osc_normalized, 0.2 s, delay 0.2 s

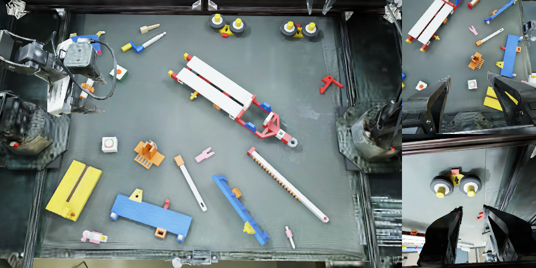R 360 -325 105, -28 0 -96, -5 -100 1, 32. L -1 224 266, -1 -60 -80, -100 0 1, 60. Camera -362 5 993, 35 0 -93, 1 -100 0

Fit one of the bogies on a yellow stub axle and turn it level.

[-0.006, 0.003, -0.026, 0.000, 0.000, 0.000, -0.09, 0.000, 0.000, 0.000, 0.000, 0.000, 0.000, -1.00]
